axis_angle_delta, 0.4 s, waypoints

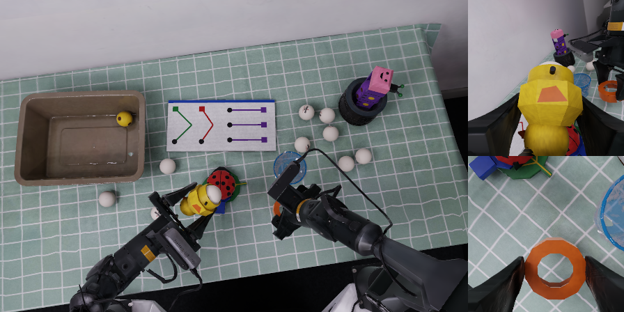R 195 -126 66, 17 18 -97, 67 -74 -2, 61. L 226 61 201, 55 -82 -16, -81 -47 -36, 58. Camera 123 6 1002, 22 -3 -97, -14 -99 0

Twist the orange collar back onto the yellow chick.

right position: 1.9 4.7 9.6; rotation: 0.96 0.23 0.13 26.5; gripper: 5.0
left position: 0.0 0.0 0.0; rotation: 0.36 -0.90 0.25 0.1; gripper: 4.8
